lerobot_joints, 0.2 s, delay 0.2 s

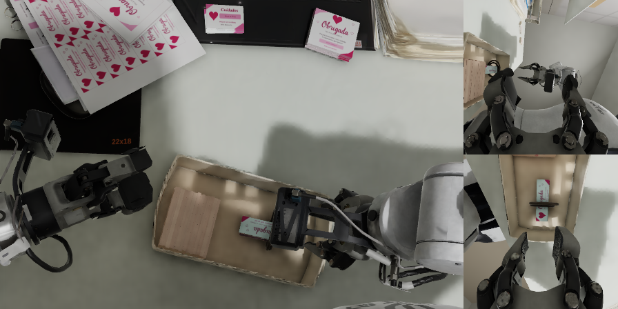R joints -24 -41 1 -134 -32 10 72, 221 -62 127, 6 30 -95, 97 -23 -1, 38. L joints 60 -14 -13 -104 -65 -42 -33, 292 172 197, 39 -92 -4, 16 3 99, 69. Camera 153 188 854, 23 -18 -96, -5 -98 18
{"right_j1.pos": -24.3, "right_j2.pos": -40.5, "right_j3.pos": 0.5, "right_j4.pos": -134.4, "right_j5.pos": -32.2, "right_j6.pos": 9.8, "right_j7.pos": 72.3, "right_grip.pos": 32, "left_j1.pos": 60.1, "left_j2.pos": -13.8, "left_j3.pos": -13.1, "left_j4.pos": -104.4, "left_j5.pos": -64.7, "left_j6.pos": -41.9, "left_j7.pos": -33.5, "left_grip.pos": 57}

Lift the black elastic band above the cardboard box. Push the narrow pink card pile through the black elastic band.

{"done": true}
